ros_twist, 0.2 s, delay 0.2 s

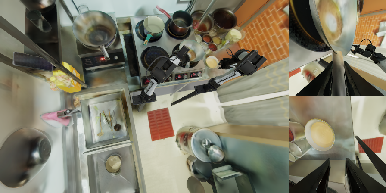R 196 -506 368, 20 -5 -98, -96 21 -21, 39. L 248 -123 466, 13 -81 -57, 7 -57 82, 26. Camera -185 423 1288, 21 -13 -97, -19 -98 9

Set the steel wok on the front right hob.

right_twist: {linear: {x: 0.000, y: 0.000, z: 0.000}, angular: {x: 0.00, y: 0.00, z: 0.00}}
right_gripper: {position: 0.040}
left_twist: {linear: {x: 0.006, y: 0.007, z: -0.025}, angular: {x: -0.05, y: -0.07, z: -0.02}}
left_gripper: {position: 0.000}
